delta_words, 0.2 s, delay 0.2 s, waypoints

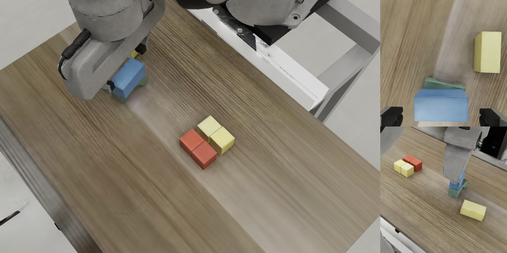R -108 482 349, 0 100 0, 53 0 85, 76. Camera 558, 0 90 44, 100 1 0

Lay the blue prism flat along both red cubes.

R right 1 ccw 1 open 1
